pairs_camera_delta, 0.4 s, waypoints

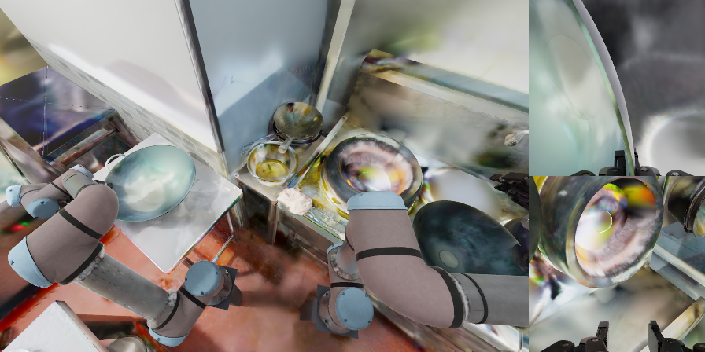R 729 19 660, -2 -37 93, -64 -71 -29, 38. L -760 49 1041, 49 -8 87, -77 42 48, 6. Camera 1027, 0 -56 -83

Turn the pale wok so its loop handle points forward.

R: position x=+0 y=+0 z=+0 grip=-1 | L: position x=+38 y=+79 z=-56 rotation rx=-0.1 ry=-16.7 rz=-25.0 grip=-5
